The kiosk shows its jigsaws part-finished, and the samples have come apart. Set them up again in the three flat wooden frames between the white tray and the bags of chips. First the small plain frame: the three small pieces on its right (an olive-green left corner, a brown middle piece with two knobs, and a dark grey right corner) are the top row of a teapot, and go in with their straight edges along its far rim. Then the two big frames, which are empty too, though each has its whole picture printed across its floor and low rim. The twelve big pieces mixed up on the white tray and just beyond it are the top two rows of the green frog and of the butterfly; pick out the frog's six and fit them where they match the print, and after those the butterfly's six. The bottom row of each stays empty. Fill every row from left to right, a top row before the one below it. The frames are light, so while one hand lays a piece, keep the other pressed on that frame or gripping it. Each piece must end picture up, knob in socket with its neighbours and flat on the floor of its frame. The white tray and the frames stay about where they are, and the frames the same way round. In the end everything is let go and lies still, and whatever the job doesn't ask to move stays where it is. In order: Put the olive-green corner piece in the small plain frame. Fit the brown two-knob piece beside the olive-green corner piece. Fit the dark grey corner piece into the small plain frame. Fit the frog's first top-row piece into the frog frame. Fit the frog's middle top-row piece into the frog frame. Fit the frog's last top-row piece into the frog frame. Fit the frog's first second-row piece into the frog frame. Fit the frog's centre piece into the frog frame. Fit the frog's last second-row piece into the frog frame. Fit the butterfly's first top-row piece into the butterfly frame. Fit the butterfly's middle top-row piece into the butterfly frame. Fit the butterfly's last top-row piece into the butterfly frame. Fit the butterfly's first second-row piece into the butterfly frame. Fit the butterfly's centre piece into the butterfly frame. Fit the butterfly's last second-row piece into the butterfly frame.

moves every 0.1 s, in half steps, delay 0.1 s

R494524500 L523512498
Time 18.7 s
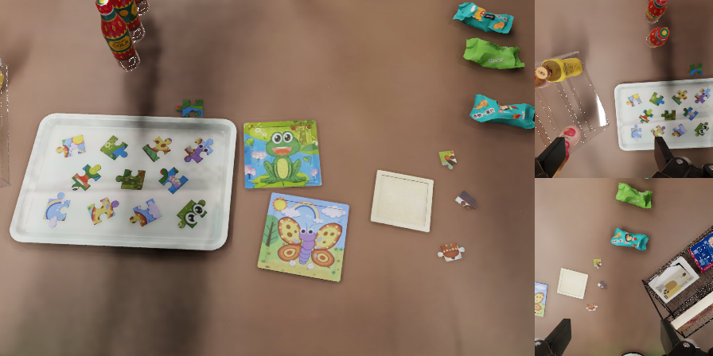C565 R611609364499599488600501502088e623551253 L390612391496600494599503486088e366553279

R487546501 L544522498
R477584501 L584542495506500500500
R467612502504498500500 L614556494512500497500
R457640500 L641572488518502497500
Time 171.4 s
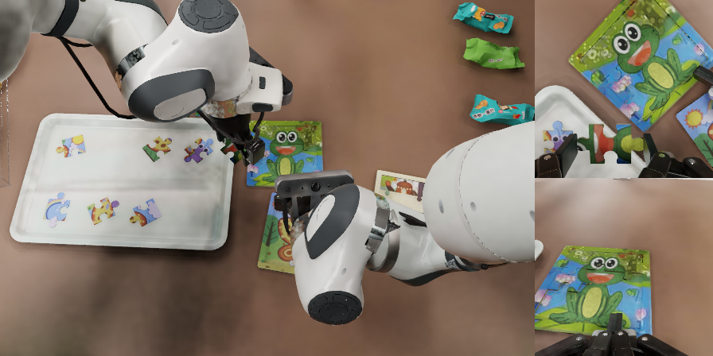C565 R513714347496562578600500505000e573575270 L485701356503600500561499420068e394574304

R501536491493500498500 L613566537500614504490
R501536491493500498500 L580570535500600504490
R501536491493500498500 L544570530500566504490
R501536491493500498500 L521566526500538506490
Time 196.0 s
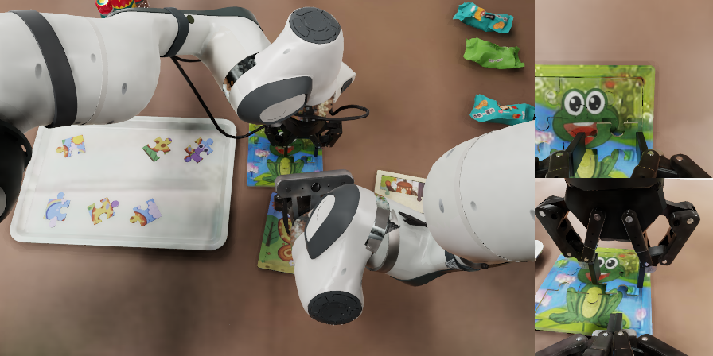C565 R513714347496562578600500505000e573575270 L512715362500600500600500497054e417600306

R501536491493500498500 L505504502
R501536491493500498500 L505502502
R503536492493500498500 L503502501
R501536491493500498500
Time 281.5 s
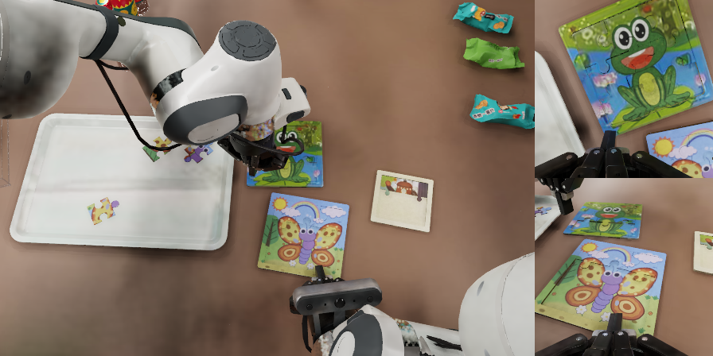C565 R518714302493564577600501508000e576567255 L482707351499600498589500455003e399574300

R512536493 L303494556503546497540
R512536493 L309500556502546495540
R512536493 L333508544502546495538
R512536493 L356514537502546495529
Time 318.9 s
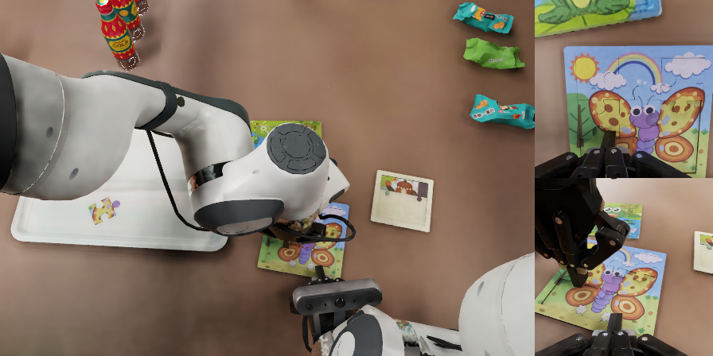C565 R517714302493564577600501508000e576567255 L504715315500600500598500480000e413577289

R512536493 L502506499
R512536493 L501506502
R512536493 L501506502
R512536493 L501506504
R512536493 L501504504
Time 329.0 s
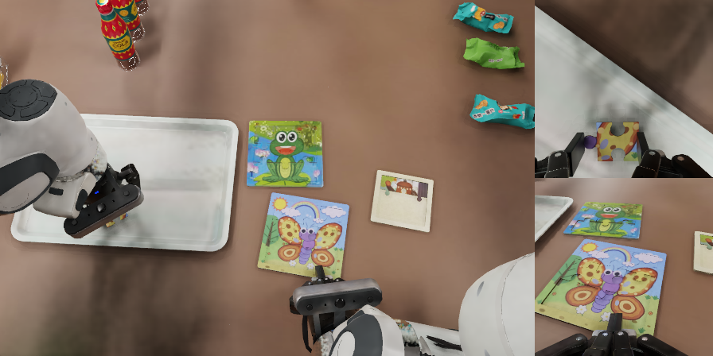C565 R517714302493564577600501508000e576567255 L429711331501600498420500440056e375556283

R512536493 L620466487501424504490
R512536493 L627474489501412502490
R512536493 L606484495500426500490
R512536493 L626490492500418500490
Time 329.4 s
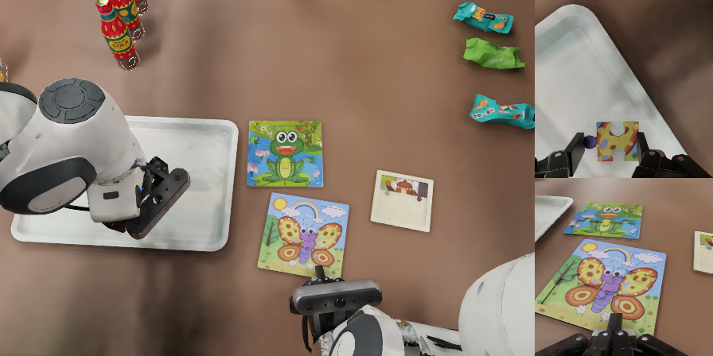C565 R517714302493564577600501508000e576567255 L446705327500600500446500416056e379556281

R512536493 L639498493498406501490
R512536493 L662502490499392503490
R512536493 L679508490499386503490
R512536493 L687514489499382503490
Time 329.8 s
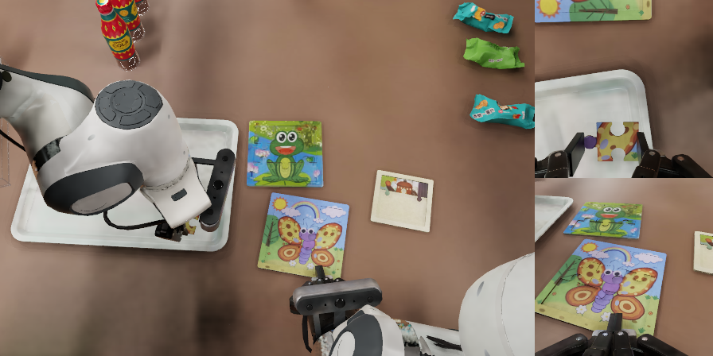C565 R517714302493564577600501508000e576567255 L463703323501600499485499401056e385558282

R512536493 L686522493501380502490
R512536493 L684528499501380504490
R512536493 L681534502501380504490
R512536493 L680538505502380506490
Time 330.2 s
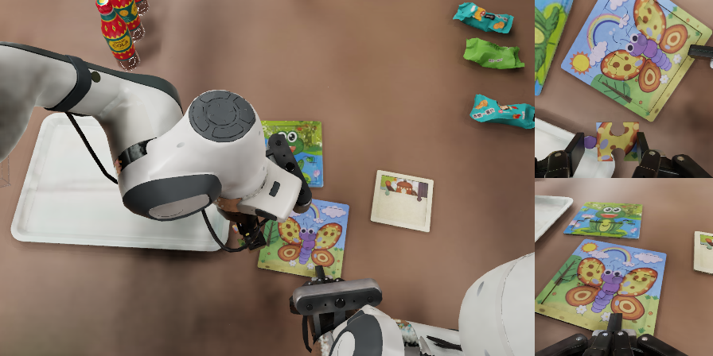C565 R517714302493564577600501508000e576567255 L489702317502600498542497409056e398565286

R512536493 L663544509502380506490
R512536493 L647548513504380505490
R512536493 L612552518503394503490
R512536493 L585554520503406501490
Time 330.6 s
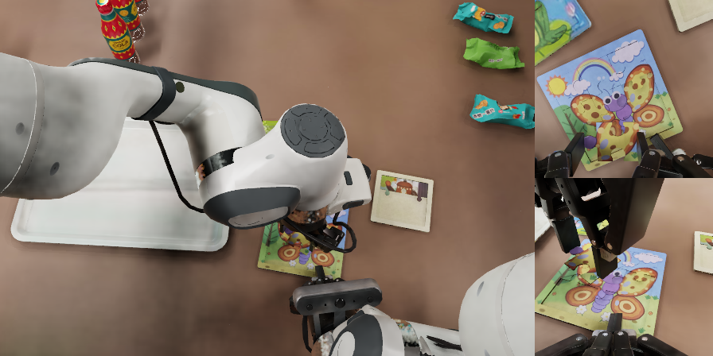C565 R517714302493564577600501508000e576567255 L511704314501600499585498447056e412575286

R512536493 L553552524503436501490
R512536493 L531550529503462501490
R512536493 L517544528503478501490
R512536493 L513538527503486501490
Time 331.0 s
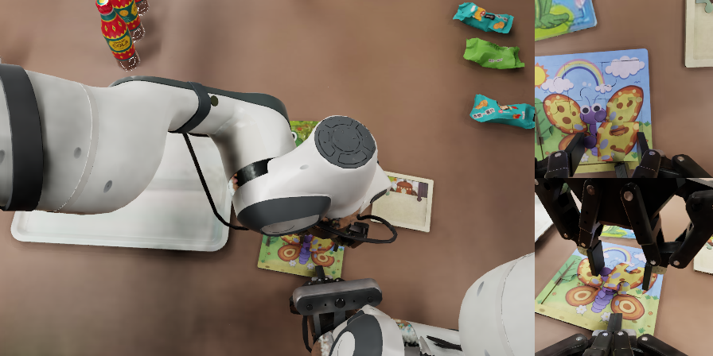C565 R517714302493564577600501508000e576567255 L518710313501600499597499474056e419582286

R512536493 L511532523503490501490
R512536493 L512528521504492500490
R512536493 L512524521504494500490
R512536493 L511520522504494500490
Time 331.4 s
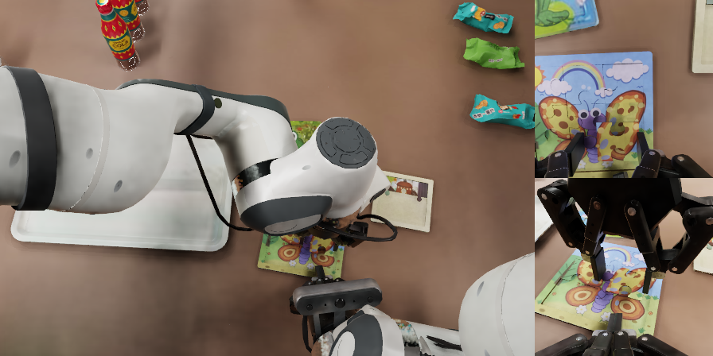C565 R517714302493564577600501508000e576567255 L518712314500600498597499476056e420584286

R512536493 L511518522504494500490
R512536493 L509516522504494500490
R512536493 L509518522504494500490
R512536493 L507516519
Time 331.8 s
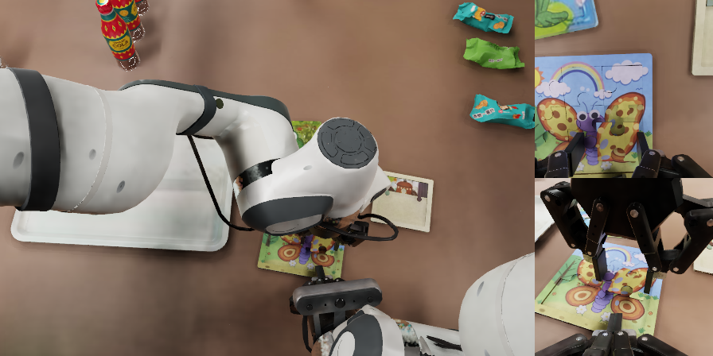C565 R517714302493564577600501508000e576567255 L518713315500600498597499477056e421584286

R512536493 L507512512
R512536493 L505508507
R512536493 L503502503
R512536493
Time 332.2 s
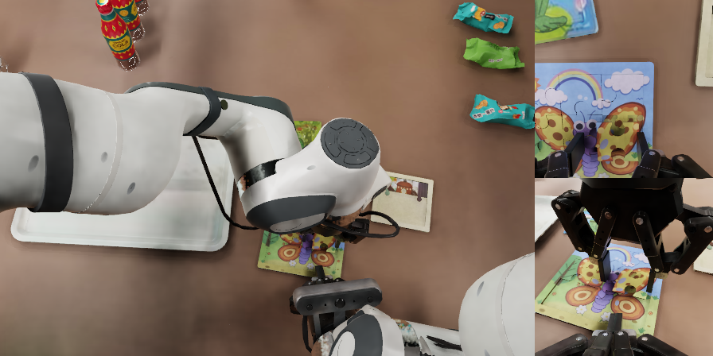C565 R517714302493564577600501508000e576567255 L519715316500600499598500479056e422586287

R512536493 L499496503
R512536493 L497496503
R512536493 L497498503
R512536493 L496498501
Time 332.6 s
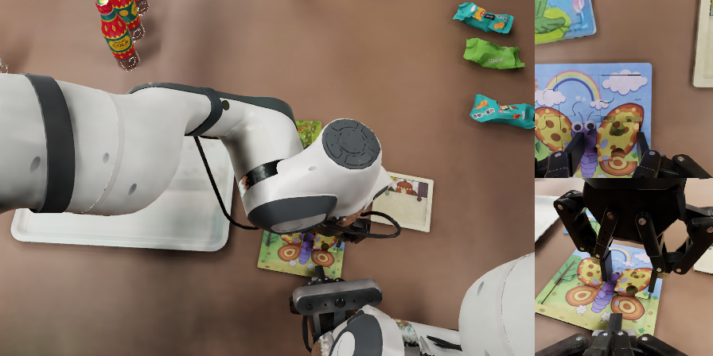C565 R517714302493564577600501508000e576567255 L520715316500600500598500479056e422586287

R512536493 L496498501
R512536493
R512536493
R512536493
R512536493
R512536493
R512536493
R512536493
R512536493
R512536493
R512536493 L497498499
R512536493 L499498496
R512536493
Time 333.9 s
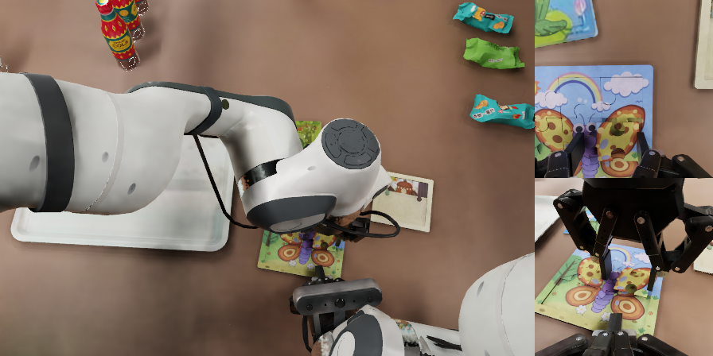C565 R517714302493564577600501508000e576567255 L519715317500600500598500479056e422586287

R512536493
R512536493
R512536493
R512536493
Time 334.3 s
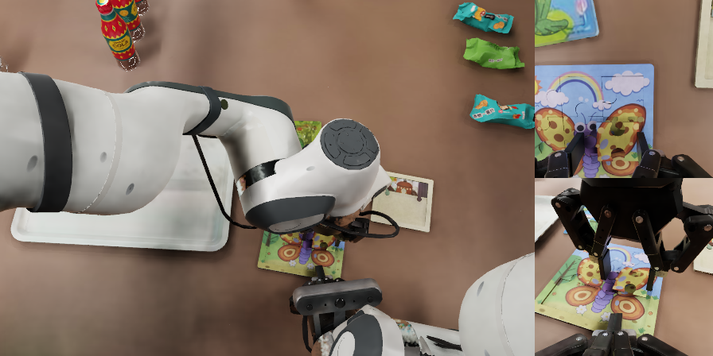C565 R517714302493564577600501508000e576567255 L519715316500600500598500479056e422586287

R512536493 L504502499
R512536493 L504504500
R512536493 L507506502
R512536493 L508508503
R512536493 L510508503
R512536493 L510508503
R512536493 L510510503
R512536493 L510510503
R510536494 L510510503
R512536493 L510510503
R512536493 L512508504
R512536493 L510506503
R512536493 L510504503
R512536493 L504502500
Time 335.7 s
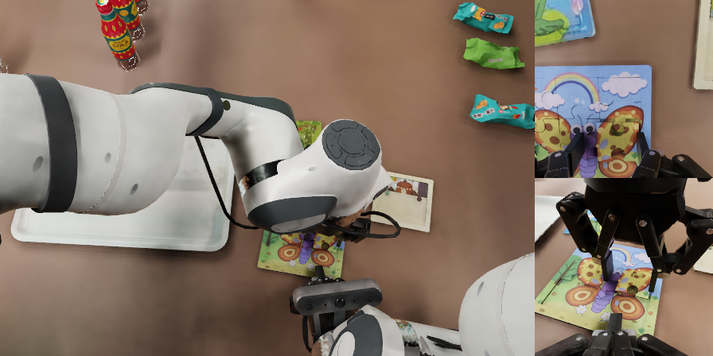C565 R517714302493564577600501508000e576567255 L520716317501600500598499479056e422587287

R512536493
R512536493
R512536493
R512536493 L497498499
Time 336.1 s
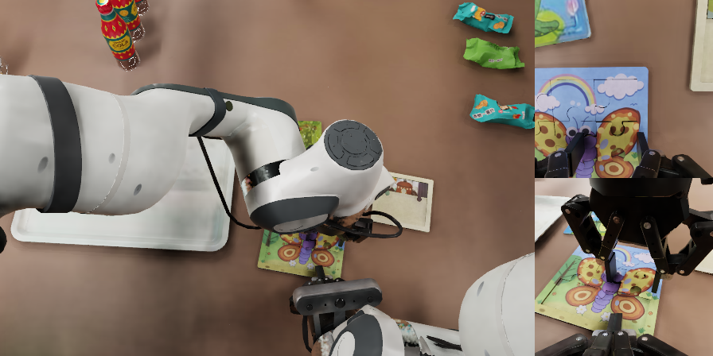C565 R517714302493564577600501508000e576567255 L521716317501600500598499479056e423588287

R512536493 L496498500
R512536493 L496498500
R512536493 L496498500
R512536493 L496498500
R512536493 L496498500
R512536493 L496498500
R512536493 L496498500
R512536493 L496498500
R512536493
R512536493
R512536493
R512536493
R512536493
R512536493
R512536493
R512536493
R512536493
R512536493 L498498501
R512536493
R512536493
R512536493
R512536493
R512536493
R512536493
R512536493
R512536493
R512536493
R512536493
R512536493
R512536493
R512536493
R512536493
R512536493
R512536493
R512536493
R512536493
R512536493 L503500501
R512536493
R512536493
R512536493
R512536493
R512536493
R512536493
R512536493
R512536493
R512536493
R512536493
R512536493 L505500502
R512536493 L505500502
R512536493 L504502500
R512536493 L503502501
R512536493
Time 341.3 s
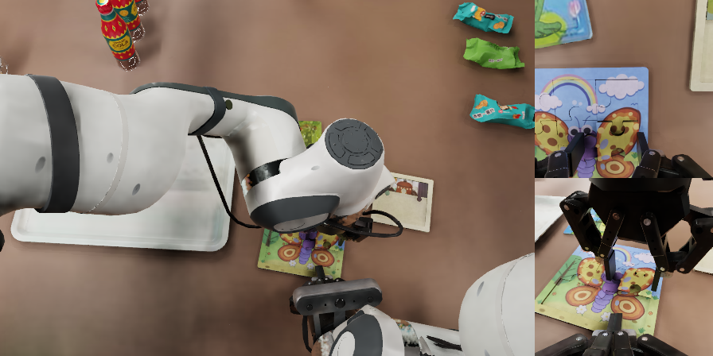C565 R517714302493564577600501508000e576567255 L521715317500600500598500479056e423588287

R512536493
R512536493
R512536493
R512536493
R512536493
R512536493
R512536493
R512536493
R512536493
R512536493
R512536493
R512536493
R512536493
R512536493 L494498496
R512536493 L487496494
R512536493 L487496494
R512536493 L485494495
R512536493 L484494493
R512536493 L487496494
R512536493 L490496495
R512536493 L492498497
R512536493 L495498498
R512536493 L495498498
R512536493 L497500497
R512536493
R512536493 L497500499
R512536493
R512536493
R512536493
R512536493
R512536493
R512536493
R512536493
R512536493
R512536493
R512536493
R512536493
R512536493
R512536493
R512536493 L492496497
R512536493 L488494496
R512536493 L488494496
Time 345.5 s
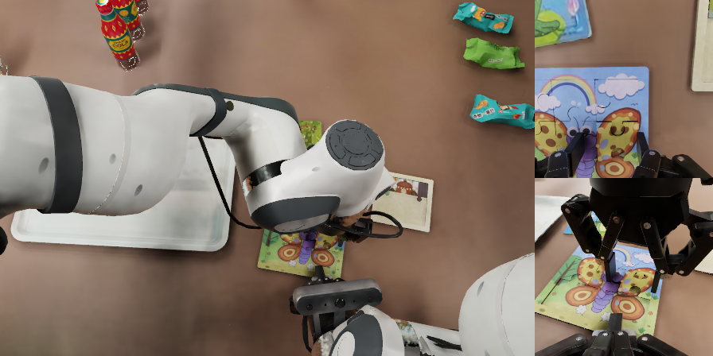C565 R517714302493564577600501508000e576567255 L520716317500600500598500479056e423588287

R512536493 L490490497
R512536493 L490490497
R512536493 L493490498
R512536493 L497492499
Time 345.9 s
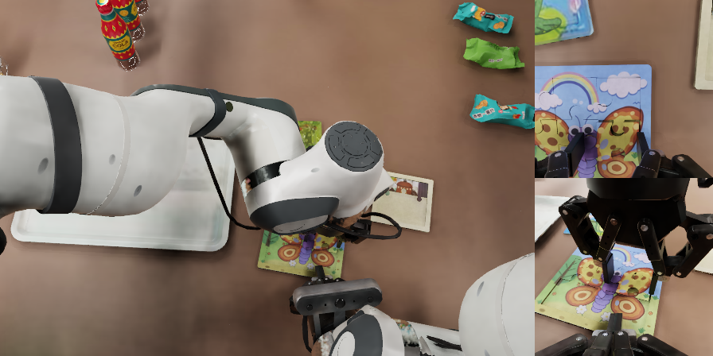C565 R517714302493564577600501508000e576567255 L520716317500600500598500479056e423588287

R512536493 L500494500
R512536493 L503494501
R512536493 L503494503
R512536493 L505496502
R512536493 L505496502
R512536493 L505496502
R512536493 L505496502
R512536493 L505496502
R512536493 L505496502
R512536493 L505496502
R512536493 L505496502
R512536493 L505496502
R512536493 L503498503
R512536493
R512536493
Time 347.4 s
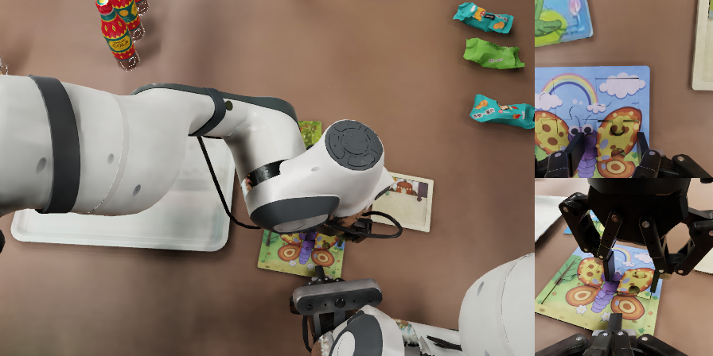C565 R517714302493564577600501508000e576567255 L520716317500600500598500479056e423587287

R512536493
R512536493
R512536493
R512536493 L501502497
R512536493
R512536493
R512536493
R512536493
R512536493
R512536493
R512536493
R512536493
R512536493
R512536493 L501502497500500500514
R512536493 L500500500500500500507
R512536493 L500500500500500500507
R512536493
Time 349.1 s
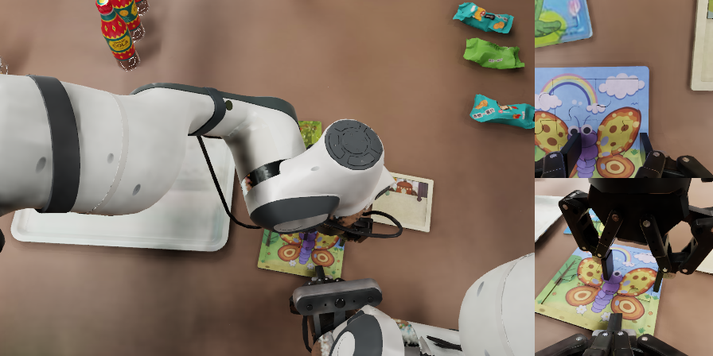C565 R517714302493564577600501508000e576567255 L520715317500600500598500479062e423587287

R512536493
R512536493
R512536493
R512536493
R512536493
R512536493
R509524494 L500486500
R505514496 L500472500
R503502497 L489442504
R501492497 L476412509
R501478497 L439384520
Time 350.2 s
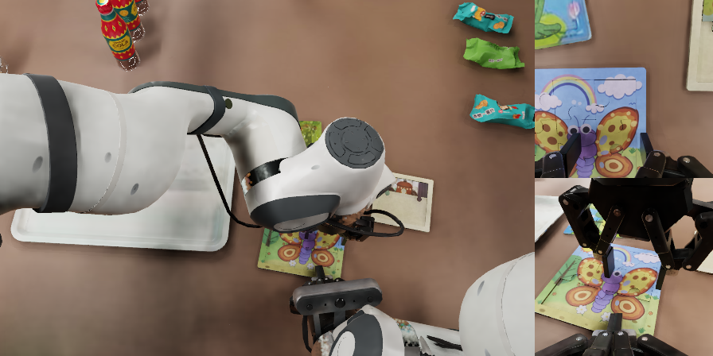C565 R517714302493564576600501508000e577567255 L521713317501600501598499479062e422586287

R502466499 L403366525
R512442497 L372368529497500503525
R523424498 L356376527495500504525
R543406494 L363402517496500506522
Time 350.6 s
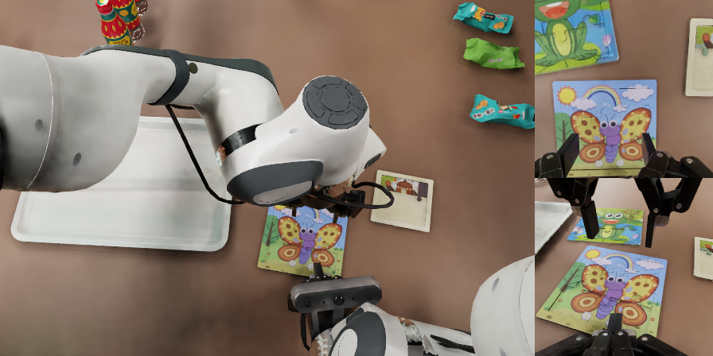C565 R517710302493564577600501508000e580564254 L513697323503600502598498479070e413576285

R559392492 L377424510496500506512
R575394490499502496540 L414454495496502506500
R584398491499500496540 L445474485
R580418490499500496540 L467486481
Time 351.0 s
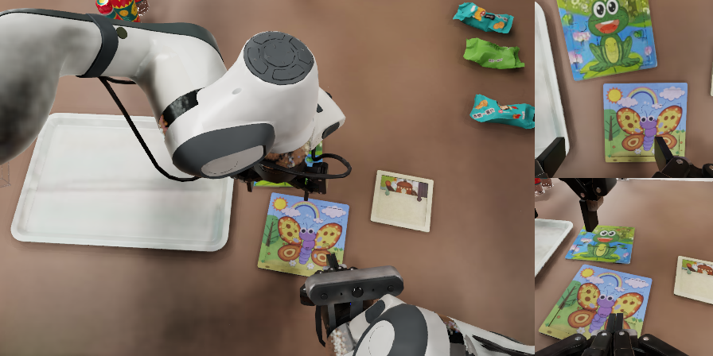C565 R522696302493564577600501508007e593557249 L499687328502600502598499479088e402566283

R571436489497502497540 L480492482
R548460490497502497540 L484492487
R529478491497502497540 L486490492
R514492492497502497540 L490488497
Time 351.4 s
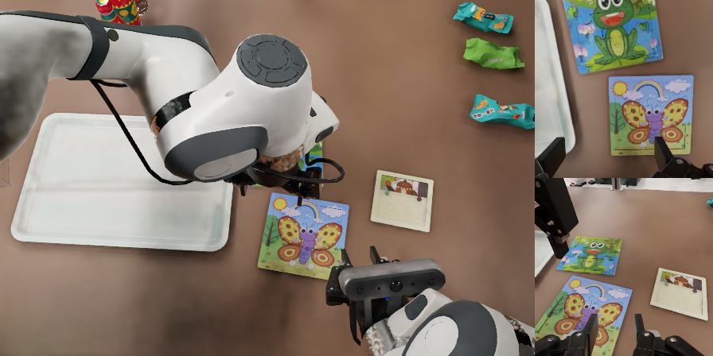C565 R532686302493563577600501509049e607551243 L497687326500600500598500478088e400564282

R507500495497504497538 L494490500
R502502495497504497529 L497496499
R502502495497504497520
R499502496497502497511
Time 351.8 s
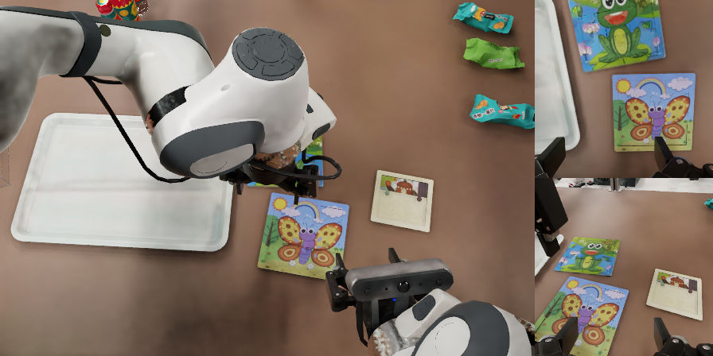C565 R533686301494564577600500508086e609551242 L496685325500600500598500478088e399564281

L503504501
R494498500 L503502501
R494498500 L503502503
R496498501 L503502503
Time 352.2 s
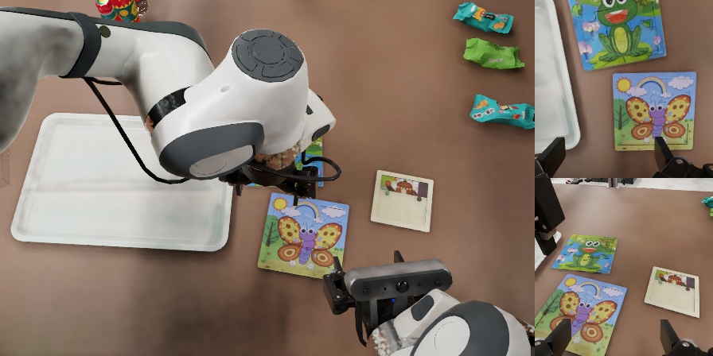C565 R533687301495564576600499507088e609551242 L496685325500600500598500478088e399563281

L503502503
L503502503
L503502503
L503502503
L503502503
L504502500
L504502500
L504502500
L504502500
L504502500
L504502500
L504502500
L505500502
L505500502
hold
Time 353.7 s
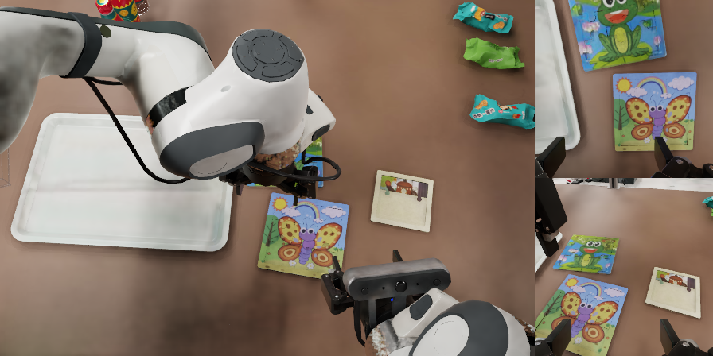C565 R532686301495564576600500507088e609551242 L496685325500600500598500478088e400564281

hold
hold
hold
hold
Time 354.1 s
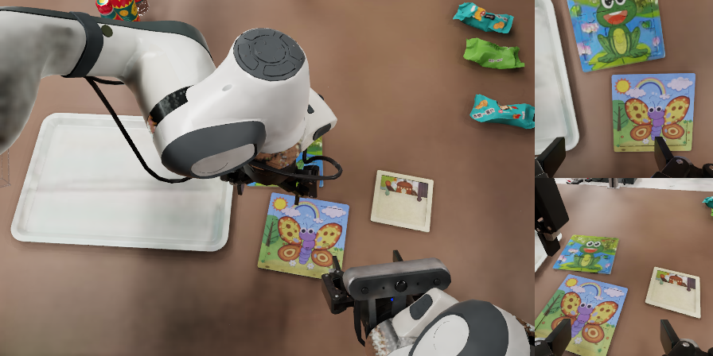C565 R532686301495564576600500507088e609551242 L496685326500600500598500478088e400564281

hold
hold
hold
hold
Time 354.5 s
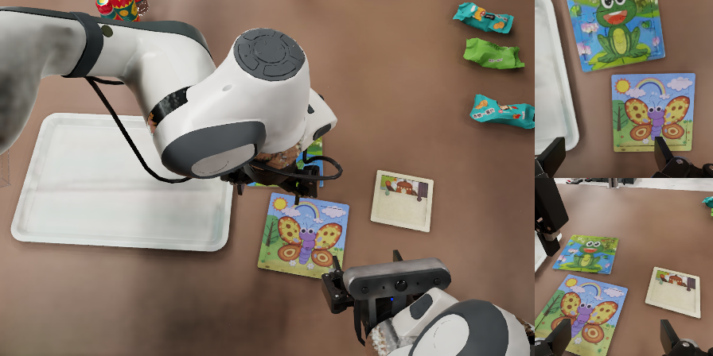C565 R532686301495564576600500507088e609551242 L496685326500600500598500478088e400564281

hold
hold
hold
hold
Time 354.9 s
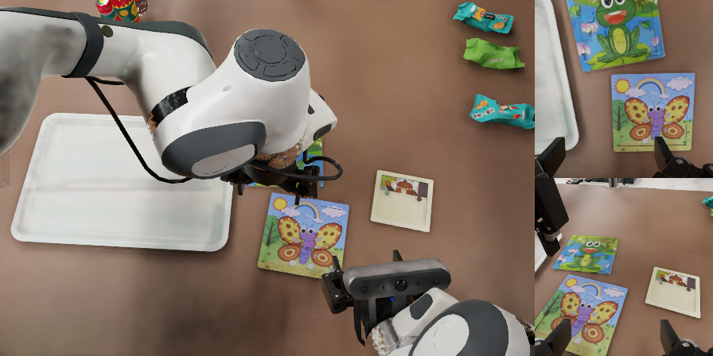C565 R532686301495564576600500507088e609551242 L496685325500600500598500478088e400564281

hold
hold
hold
hold
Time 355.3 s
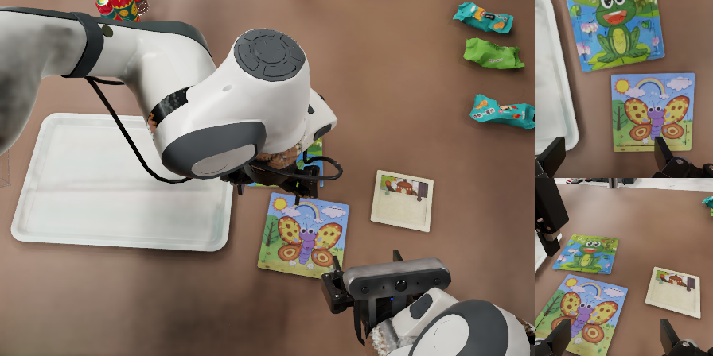C565 R532686301495564576600500507088e609551242 L496685325500600500598500478088e400564281

done
